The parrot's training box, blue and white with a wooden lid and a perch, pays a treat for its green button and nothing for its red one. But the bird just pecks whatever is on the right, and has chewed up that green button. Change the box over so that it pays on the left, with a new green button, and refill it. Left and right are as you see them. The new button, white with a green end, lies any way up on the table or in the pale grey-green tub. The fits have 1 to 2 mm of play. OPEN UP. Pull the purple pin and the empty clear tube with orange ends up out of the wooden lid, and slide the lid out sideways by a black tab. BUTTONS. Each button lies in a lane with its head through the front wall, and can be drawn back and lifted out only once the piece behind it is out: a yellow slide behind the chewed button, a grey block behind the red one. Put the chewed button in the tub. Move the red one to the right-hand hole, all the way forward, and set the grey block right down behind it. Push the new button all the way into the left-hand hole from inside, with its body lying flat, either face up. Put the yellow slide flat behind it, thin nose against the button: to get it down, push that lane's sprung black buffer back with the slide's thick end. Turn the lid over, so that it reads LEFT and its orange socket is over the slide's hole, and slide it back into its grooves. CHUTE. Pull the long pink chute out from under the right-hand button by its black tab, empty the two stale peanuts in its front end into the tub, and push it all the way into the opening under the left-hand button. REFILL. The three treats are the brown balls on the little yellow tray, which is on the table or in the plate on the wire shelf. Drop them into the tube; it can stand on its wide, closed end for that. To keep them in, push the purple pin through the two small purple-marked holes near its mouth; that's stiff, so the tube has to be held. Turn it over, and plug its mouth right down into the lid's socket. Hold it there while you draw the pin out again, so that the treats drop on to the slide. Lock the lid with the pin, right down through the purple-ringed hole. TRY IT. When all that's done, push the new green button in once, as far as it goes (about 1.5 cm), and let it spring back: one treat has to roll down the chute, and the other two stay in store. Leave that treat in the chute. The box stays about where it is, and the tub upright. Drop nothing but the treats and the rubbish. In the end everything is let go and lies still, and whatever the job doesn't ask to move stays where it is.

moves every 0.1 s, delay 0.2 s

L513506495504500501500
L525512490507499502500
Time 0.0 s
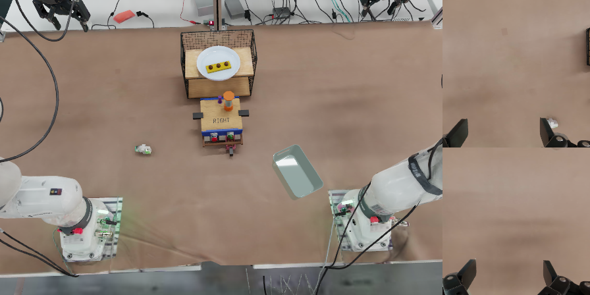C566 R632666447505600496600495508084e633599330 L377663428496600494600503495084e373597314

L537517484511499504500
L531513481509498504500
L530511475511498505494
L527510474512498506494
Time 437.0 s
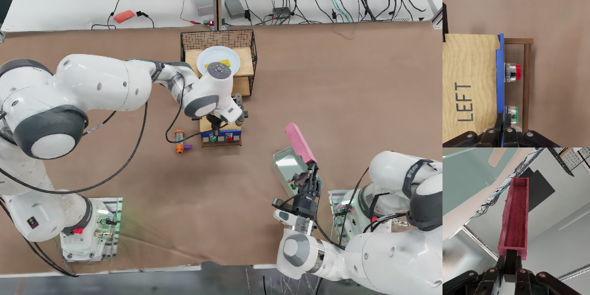C566 R578714329529487595432427511015e603612261 L492739373494600496509497400000e411610321

R504505502524491571490 L499508500
R506507503524491572490 L499508500
R507509503524491573490 L499508500
R508509503524491573490 L499508500
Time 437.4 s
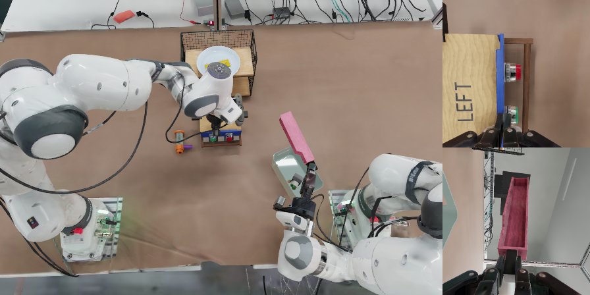C566 R577713329529486595497401487015e607612259 L492739373494600496509497400000e411610321

R494510499512496554490 L499508500
R479510495499500535490 L499508500
R473510493490503519490 L499508500
R465509490484505514490 L499508500
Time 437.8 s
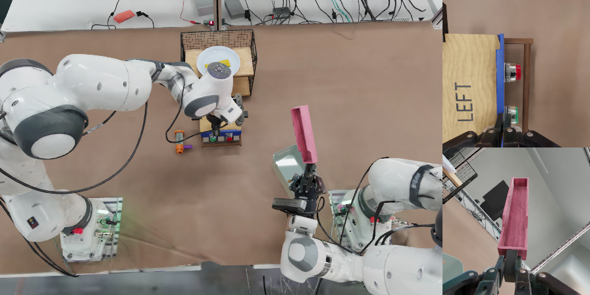C566 R576713328528488595561425473015e612613255 L492739373494600496509497400000e411610321

R461509488481505512490 L499508500
R464509488480504510490e498482528 L499508500
R463509487479503509490 L499508500
R461509487478503509490 L499508500
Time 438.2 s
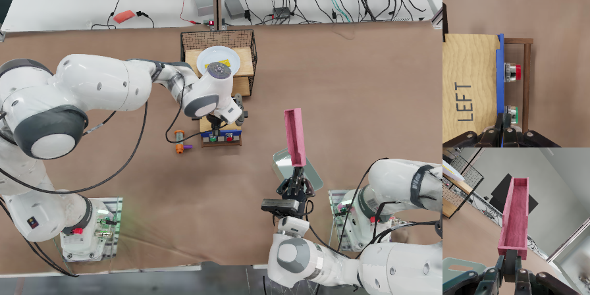C566 R564714325530502595572434479015e612612257 L492739373494600496509497400000e411610321

R464509488479502507490 L499508500
R462508487478502507490 L499508500
R460508487478502508490 L499508500
R462508488479503508490 L499508500
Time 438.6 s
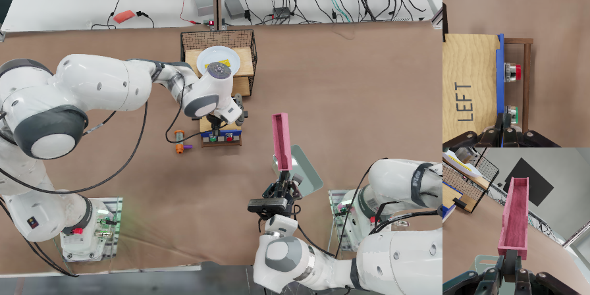C566 R553714321530519593578438488015e612609262 L492739373494600496509497400000e411610321

R460508487478503508490 L499508500
R459509485477503509490 L499508500
R462509485479502508490 L499508500
R460509484479502509490 L499508500
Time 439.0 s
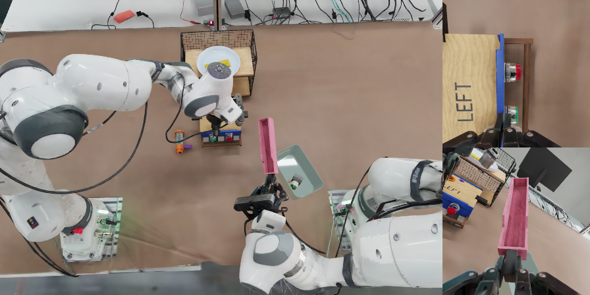C566 R540715317528536589583444498015e610606267 L492739373494600496509497400000e411610321

R458509483478502509490 L499508500
R460509483480501509490 L499508500
R458511484480501510490 L499508500
R457514483480500512490 L499508500
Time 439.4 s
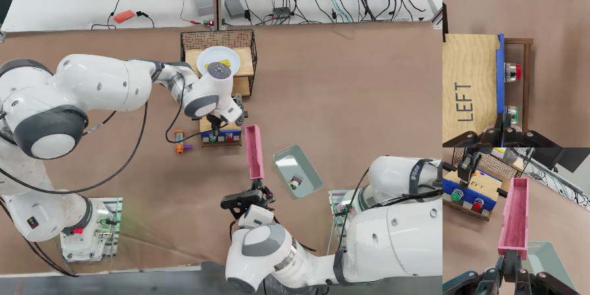C566 R529716313524553582587452506015e608605270 L492739373494600496509497400000e411610321

R460515484482500511490 L499508500
R460519485485499513490 L499508500
R460524485487499515490 L499508500
R463525485489499515490 L499508500
